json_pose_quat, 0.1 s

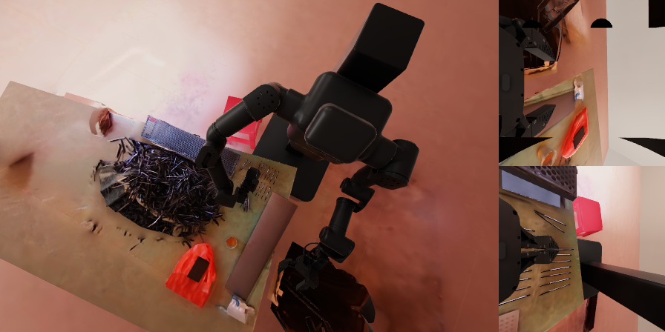R 160 -175 25, -64 -3 -77, -6 100 0, 2. L 599 212 154, 82 -17 -54, -18 -98 3, 108. Camera 341 -132 1186, -16 -8 -98, -47 88 0
{"right": {"position": [0.160, -0.175, 0.025], "rotation": [0.341, 0.027, -0.940, 0.009], "gripper": 0.002}, "left": {"position": [0.599, 0.212, 0.154], "rotation": [0.056, 0.875, -0.072, 0.476], "gripper": 0.108}}

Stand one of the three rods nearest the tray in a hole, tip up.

{"right": {"position": [0.161, -0.176, 0.029], "gripper": 0.000}}
